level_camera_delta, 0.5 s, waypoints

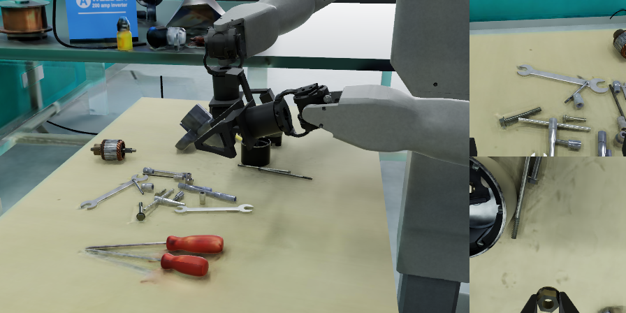R -10 447 1190, 8 100 -2, -13 -1 -99, 14. L -48 369 987, -89 35 29, 30 -2 95, 89. Camera 536, 0 39 92, 100 0 0

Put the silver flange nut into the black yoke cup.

R539491536502500500494
